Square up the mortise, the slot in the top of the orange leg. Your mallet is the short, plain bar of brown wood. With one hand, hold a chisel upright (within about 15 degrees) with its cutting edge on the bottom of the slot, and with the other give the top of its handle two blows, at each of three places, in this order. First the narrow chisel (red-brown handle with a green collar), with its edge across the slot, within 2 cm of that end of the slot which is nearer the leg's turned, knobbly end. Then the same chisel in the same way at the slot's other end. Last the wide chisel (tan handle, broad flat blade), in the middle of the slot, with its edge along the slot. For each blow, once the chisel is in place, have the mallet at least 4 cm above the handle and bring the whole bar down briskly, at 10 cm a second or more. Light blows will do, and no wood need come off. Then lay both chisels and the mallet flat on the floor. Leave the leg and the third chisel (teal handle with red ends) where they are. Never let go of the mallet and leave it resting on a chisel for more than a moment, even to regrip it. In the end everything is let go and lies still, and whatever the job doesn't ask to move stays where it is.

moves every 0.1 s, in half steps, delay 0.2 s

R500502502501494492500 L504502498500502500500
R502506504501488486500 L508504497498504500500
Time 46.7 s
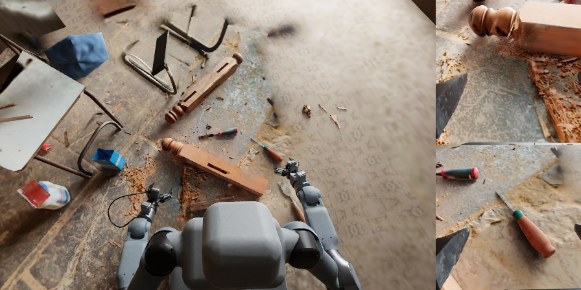C570 R588821347477559577595499530102e615751202 L421820311517558579597503477101e413734171

R501510508504474472467 L519510491496510502481
R503516510505464460467 L525514490496514502481
R505522512506452448476 L535520484496518502486
R505526514508442440493 L540524479496522504500
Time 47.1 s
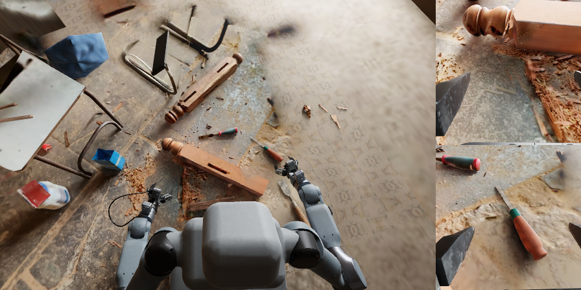C570 R589822348476561576589483542085e620748206 L424820310520559578596503473091e412734172

R505528516508438438500 L550528475494526504500
R505530514508438440500 L558532474492530503500
R505528516510436443500 L564534472494532502500
R507528515508436444500 L564532474494534502500
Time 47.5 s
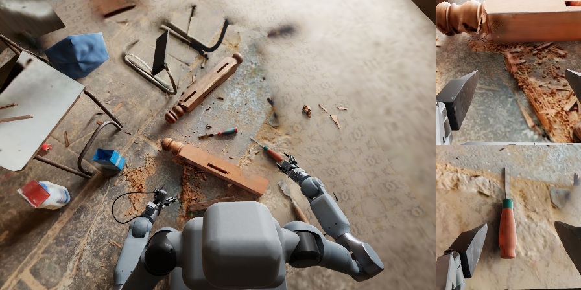C570 R590827351473567569549448570070e633739219 L433825306532563571590504457083e407732175

R509526517510436447500 L562536470494534502500
R509524519512434449500 L562532474496534502500
R511526517511432451500 L562534472496534500500
R511526519511432451500 L564532474498534500500
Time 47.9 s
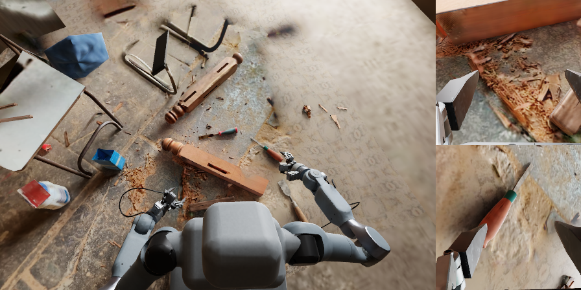C570 R591832354471574561488434574070e638734232 L447831301547566559577503436083e400733181

R513524521513432453500 L562534474498534500500
R509524521513430455500 L564534472498534498500
R509526519513430457500 L562534474500534496500
R507524520513428459500 L562534474500534496500
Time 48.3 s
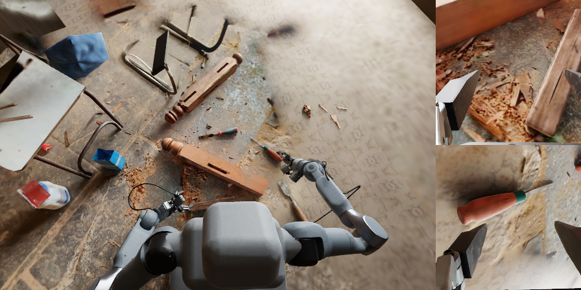C570 R592837358469579552432443546070e638734242 L460838295560566545558501419083e395737190

R511524521513428461500 L558536476500532496500
R511524521513428463500 L558534480500530496500
R511524519514426465500 L555534484500526496500
R509524519514424467500e494482564 L553530488500522496500
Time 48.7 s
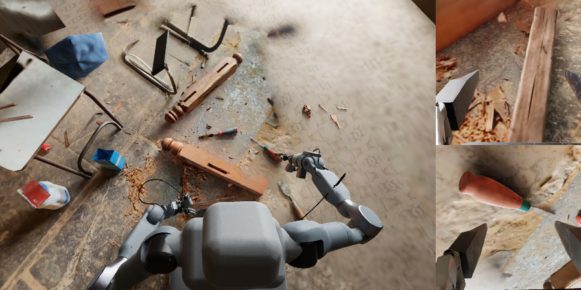C570 R593842361468584543406467494070e637734252 L473844289571564529537500407083e395743198

R509528519512430471500e490486565 L543528491500516498500
R507532520512434475500 L537524492500512498500
R503534518509452481500 L528520496500508498500
R503534516505468486500 L520516499
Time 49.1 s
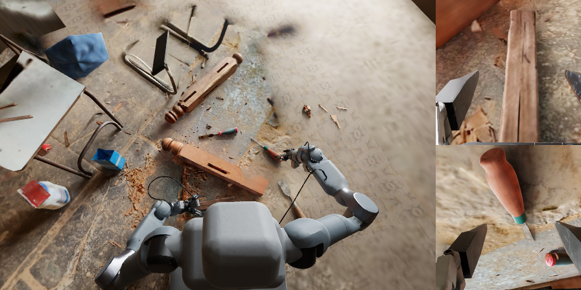C570 R594847364466587534419491442070e635733263 L483850286576562518523500403083e398751204

R497528512502484494500 L512512501
R499522510500496498500 L508508501
R502512502 L504504502
R502504500
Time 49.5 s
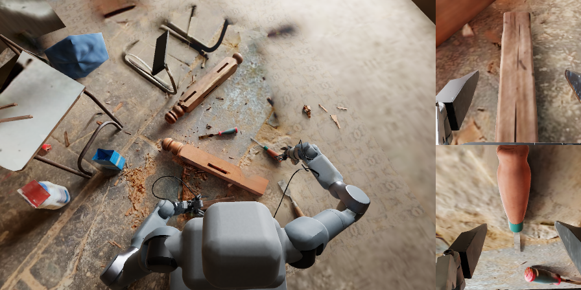C570 R593853367466589531432499427070e631735271 L487852286577561516521500402083e400754206

hold
hold
R500506504 L500508502
R498510506 L502512502500502500500
R491522509 L506522502
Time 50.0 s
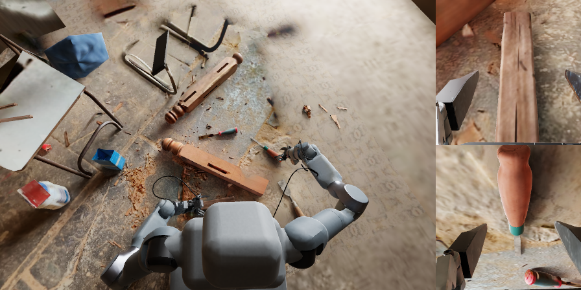C570 R593854368466589531432499427070e630736272 L487853286577561516521500402083e401755206

R489530513500498500500 L508530503
R485542517 L512542503500502500500
R487548521 L514550505
R487548517500500498483 L514552505498502500484
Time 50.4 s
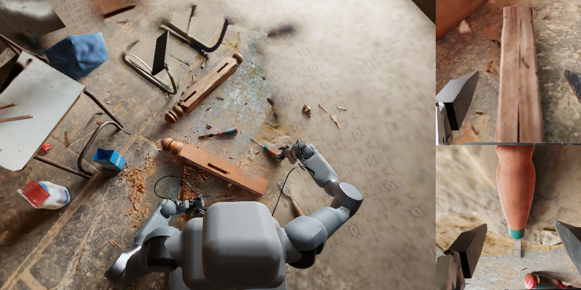C570 R591859370466589530433499426070e626739274 L489857287577561516519500402083e403758208

R491544515500500498483 L514550503498502500484
R495534512500500498488 L510538503500500500488
R497526508 L508530501
R502516504 L502520498
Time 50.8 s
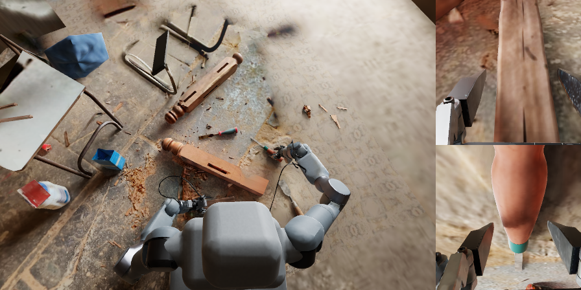C570 R587868374466589530433500425055e619744280 L492867288578561514518500402068e408763212

R502510502 L502510500
R502504502500500500460 L500504502500500500460
R500500502500500500460 L500500502500500500460
R500500500500500500460 L500500500500500500460
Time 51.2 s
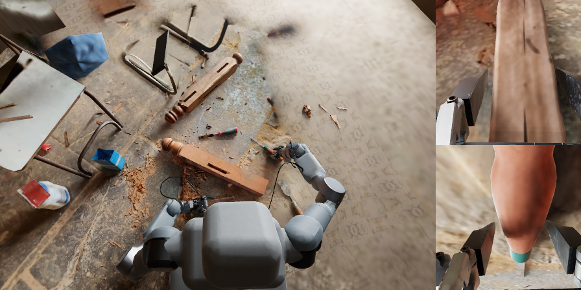C570 R587871374466589530433500426048e616746281 L493870288578561515518500402061e410765213

R500500500500500500468 L500500500500500500460
R500500500500500500467e502492506 L500500500500500500460
R500500500500500500467e502492506 L500500500500500500460
hold
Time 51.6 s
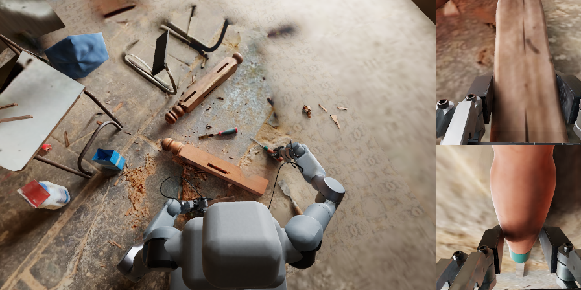C570 R587871374466589530433500426033e616746282 L493870288578561515518500402049e410765213

hold
hold
R502490500 L500490500
R502480500 L500480500
R490458501498506504490 L498454506
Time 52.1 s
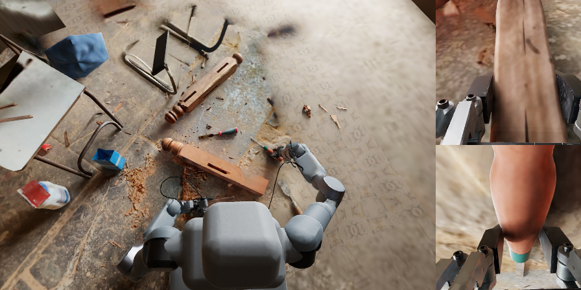C570 R587871374466589530433500426033e616745282 L493870288578561515518500402049e410764213

R476440502497512508490 L499430518502498498490
R450426499495524518490 L499404538502494498490
R433426489488534523490 L499388548502494500490
R413432480484542529490 L494380566504492498490
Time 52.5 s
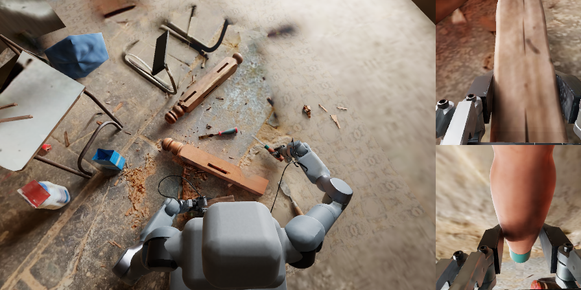C570 R586863374466589530427496432033e621742279 L491862289576563515520499402049e407761211

R403432481482550535490 L491380580504488498490
R401434477479550537490 L484388587504484500490
R403434477478550535490e508510466 L484390591504484500490
R405434480476550534490e506506472 L481392595504484500490
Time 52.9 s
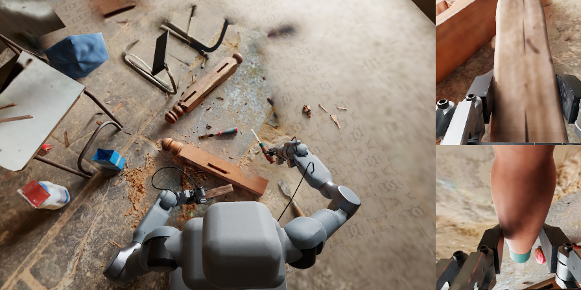C570 R570850369459585532412471462033e626742270 L488842302574564521529498404049e401757210

R405434478476548534490 L479392601506482498490
R405436476473548536490 L479392599506482498490
R401432477473548538490e497512480 L478392595504480500490
R403430481471546538490e499508488 L478388591506480500490
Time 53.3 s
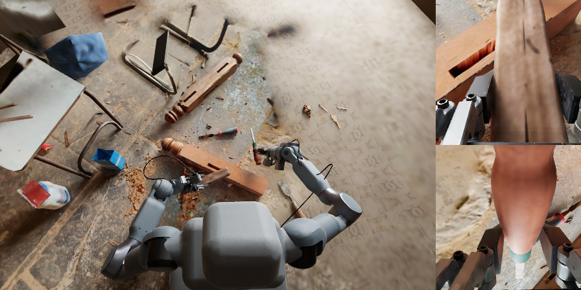C570 R553838365451580533416446505033e626745264 L483823319570565530541498409049e399756214

R409434478469544536490 L478386587508480499490
R407434478469544536490 L477388577506480498490
R405432476467542536490 L477388573506480498490
R405432478465542538490 L480386565506482496490
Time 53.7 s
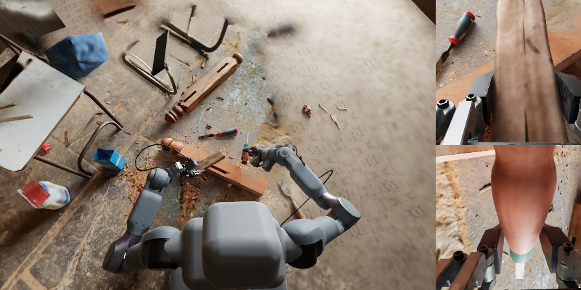C570 R535826360443574535442433546034e625749260 L477805336563566541555499417049e398757220

R405430480465542538490 L480386561506480496490e389392565
R407432478465542538490 L475394550508482501490e367346569
R405430478463540540490 L471398540506482504490e396352561
R407432478461538539490 L480400535506482502490
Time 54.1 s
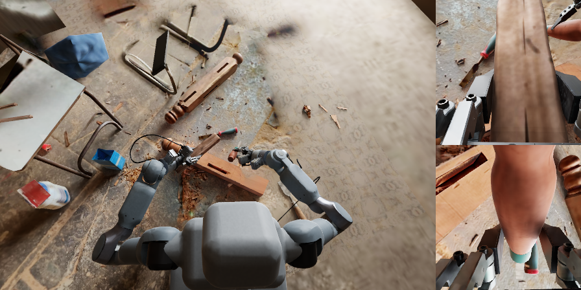C570 R517814355436568536479440577034e619756256 L472784348558563552568498427049e389748229

R409430480461538537490 L488400531506484500490
R411434478461536537490 L509412517506488498490e470422534
R409436478459534539490 L522424505506490500490e478436533
R425456481464530534490 L555446482
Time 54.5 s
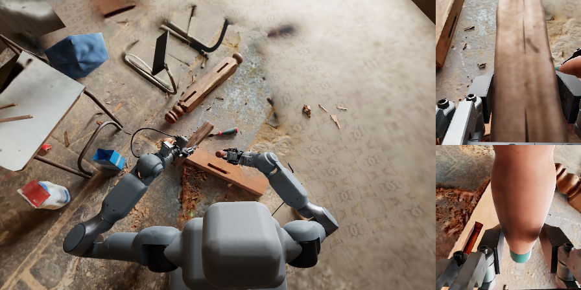C570 R499802350429561536518466592034e607766252 L468767355550563560578499437049e375726239

R437470486470526528490 L572458471
R461494491481516519490 L576468467
R474508496489508511490 L570472471
R494516504496506506490 L552480479
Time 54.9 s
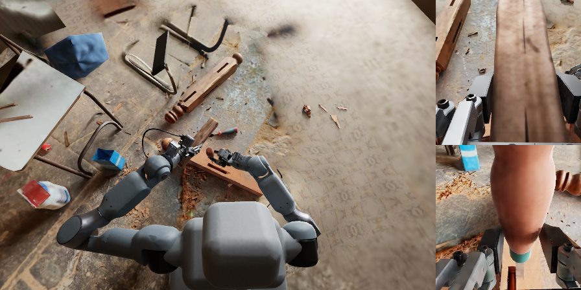C570 R484796346424554536540496591034e593774246 L477759352547563562580500440049e373720246

R496512502 L537482486
R500504502 L518486495
R500496502 L508488501
R500494504 L504490502
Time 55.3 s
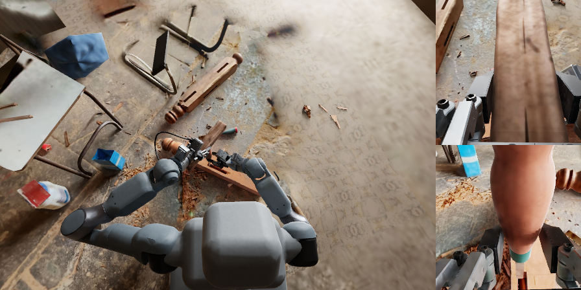C570 R482799346423553537543500590034e589776244 L485757348547563562580500440049e374720251

R500494504 L504490502
R498494504 L504488502
R498494504 L504488502
R500494504 L504488502
R500494504 L504490502
R500494504 L504490502
R500494504 L504492502
R500494504 L504492502
R498494502 L502490502
R498496500 L502492502
R498496500 L502492502
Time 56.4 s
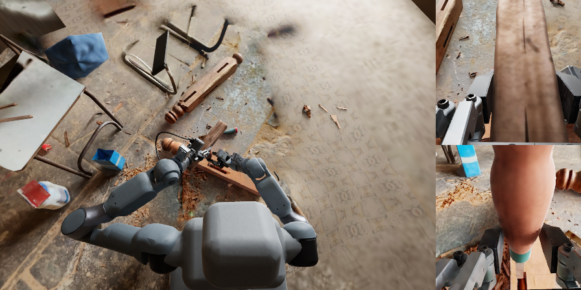C570 R482799346423552537544500590034e589776244 L486757348547562562580500439049e374720252

L502492502
L502492502
L502492502
L502492502
L502492502
L500492502
L500496502
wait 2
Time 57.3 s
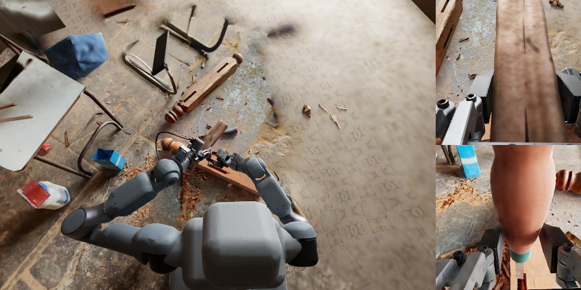C570 R482798346423552537544500590034e589776244 L486756348548562562579500439049e374720252

hold
R500504504 L500504502
R499506510 L500512502
R501506510 L500512500
R500508504 L500516498e492474503
R500510500 L500516500e492468505
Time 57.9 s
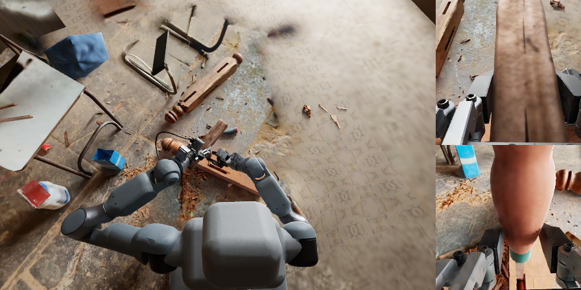C570 R482799347423552537544500590034e589776244 L486756348548561563579501439049e374720252

R500510500 L496514500
R500512498 L496514502
R500514498 L496516502
R500512498e512496505 L496514502e496482504
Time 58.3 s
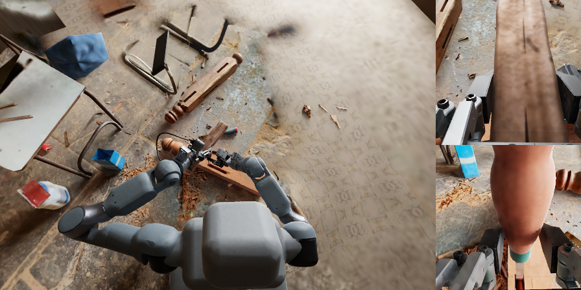C570 R482800348423552537544500590034e589776244 L486758348548561563579500439049e373716253

R500514500e512496505 L498516500e496480506
R500514500 L496514502
R500510500 L496514502
R500512500 L496514502
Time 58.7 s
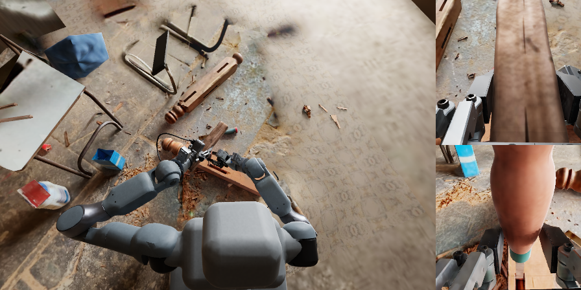C570 R482802347423552537544500590034e590775244 L486760348548561563579500439049e373715253

R500514500 L498516502
R502512498 L498514498e498486504
R500514498 L500514498e498484506
R500518500 L496514502
